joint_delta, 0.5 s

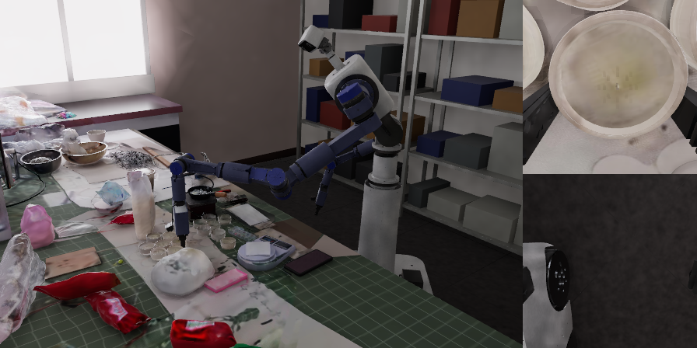R joints -96 78 100 -103 20 46 -8, 270 -432 -267, 24 -2 -97, -1 -100 2, 82. L joints -6 68 -53 -46 -42 92 -31, 713 570 22, 0 0 -100, 39 -92 0, 60. Base. Head 26 61. Camera 178 2027 839, 16 -93 -34, -99 -17 0

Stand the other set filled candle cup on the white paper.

R500500500500500500500499 L495503502515500496505485 B500500500 E500500
